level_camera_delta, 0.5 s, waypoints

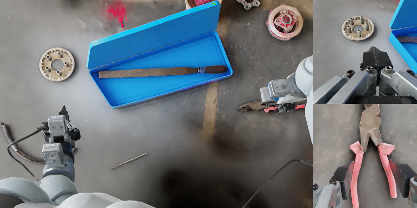R 354 1416 264, -10 99 -3, -18 1 98, 52. L -252 1289 223, -8 59 80, 99 0 11, 0. Camera 1430, 0 98 18, 100 0 0

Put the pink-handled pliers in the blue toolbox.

R501455503501501500485 L500500500
